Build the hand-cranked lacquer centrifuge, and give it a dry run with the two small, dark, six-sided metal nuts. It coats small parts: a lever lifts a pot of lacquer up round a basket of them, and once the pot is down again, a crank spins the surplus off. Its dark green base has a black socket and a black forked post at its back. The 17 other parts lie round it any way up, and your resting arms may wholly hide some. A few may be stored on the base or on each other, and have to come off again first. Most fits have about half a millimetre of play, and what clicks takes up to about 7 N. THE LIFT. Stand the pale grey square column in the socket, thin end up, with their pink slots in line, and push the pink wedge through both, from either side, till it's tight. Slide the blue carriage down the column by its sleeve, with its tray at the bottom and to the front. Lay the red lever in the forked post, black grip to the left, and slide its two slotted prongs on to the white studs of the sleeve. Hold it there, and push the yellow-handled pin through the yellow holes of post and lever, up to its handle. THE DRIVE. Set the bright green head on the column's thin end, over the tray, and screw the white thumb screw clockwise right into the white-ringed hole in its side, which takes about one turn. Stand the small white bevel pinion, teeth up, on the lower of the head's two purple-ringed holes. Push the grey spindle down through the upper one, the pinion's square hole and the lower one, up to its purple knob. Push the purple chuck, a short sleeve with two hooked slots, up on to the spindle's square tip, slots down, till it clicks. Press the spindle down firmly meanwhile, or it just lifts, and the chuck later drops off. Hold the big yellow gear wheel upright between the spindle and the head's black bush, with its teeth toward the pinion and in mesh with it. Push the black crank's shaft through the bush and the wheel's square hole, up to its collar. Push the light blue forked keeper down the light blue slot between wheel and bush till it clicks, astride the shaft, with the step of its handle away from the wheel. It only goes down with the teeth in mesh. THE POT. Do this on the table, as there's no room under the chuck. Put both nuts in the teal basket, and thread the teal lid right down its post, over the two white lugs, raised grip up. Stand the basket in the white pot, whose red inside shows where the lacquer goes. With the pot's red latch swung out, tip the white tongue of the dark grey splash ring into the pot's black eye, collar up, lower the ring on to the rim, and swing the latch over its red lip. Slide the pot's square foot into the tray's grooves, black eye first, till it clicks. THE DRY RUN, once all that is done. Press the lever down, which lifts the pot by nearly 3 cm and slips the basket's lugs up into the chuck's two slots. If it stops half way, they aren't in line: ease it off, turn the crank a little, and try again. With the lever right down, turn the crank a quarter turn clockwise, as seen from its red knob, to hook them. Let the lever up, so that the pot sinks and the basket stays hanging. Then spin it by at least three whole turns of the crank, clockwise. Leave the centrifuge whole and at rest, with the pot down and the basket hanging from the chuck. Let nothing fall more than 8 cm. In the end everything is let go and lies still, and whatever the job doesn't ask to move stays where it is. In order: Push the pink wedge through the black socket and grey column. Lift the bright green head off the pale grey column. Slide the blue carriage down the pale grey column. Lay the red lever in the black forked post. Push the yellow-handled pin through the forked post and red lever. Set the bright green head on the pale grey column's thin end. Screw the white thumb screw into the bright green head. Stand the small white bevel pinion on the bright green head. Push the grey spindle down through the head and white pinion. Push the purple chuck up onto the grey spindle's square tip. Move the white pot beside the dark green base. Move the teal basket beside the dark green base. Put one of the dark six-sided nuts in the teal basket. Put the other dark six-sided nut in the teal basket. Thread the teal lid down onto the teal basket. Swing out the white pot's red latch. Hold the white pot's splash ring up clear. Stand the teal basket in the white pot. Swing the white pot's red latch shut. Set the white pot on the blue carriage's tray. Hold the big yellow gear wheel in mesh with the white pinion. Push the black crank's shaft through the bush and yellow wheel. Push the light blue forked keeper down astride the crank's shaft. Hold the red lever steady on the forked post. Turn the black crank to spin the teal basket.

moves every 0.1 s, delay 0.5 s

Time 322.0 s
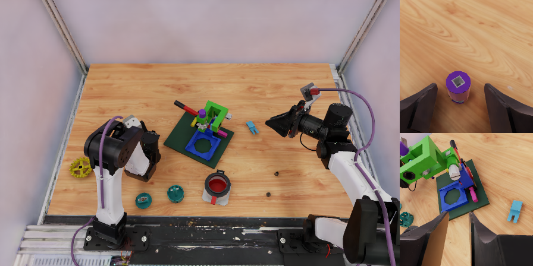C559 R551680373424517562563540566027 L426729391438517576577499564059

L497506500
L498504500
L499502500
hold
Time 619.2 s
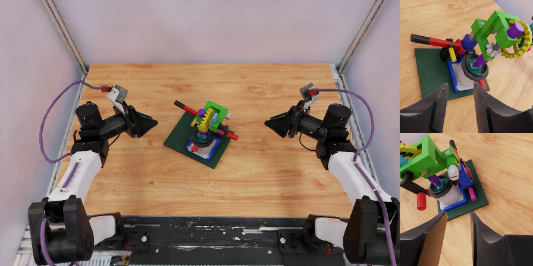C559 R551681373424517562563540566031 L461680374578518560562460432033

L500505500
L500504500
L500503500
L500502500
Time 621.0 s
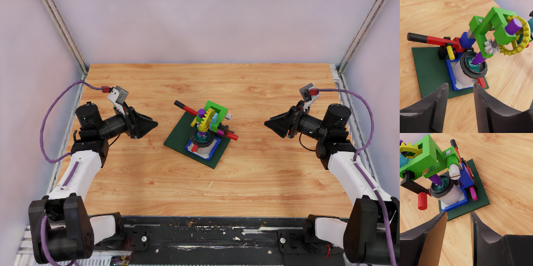C559 R551681373424517562563540566031 L461681374579518558560459431033

done
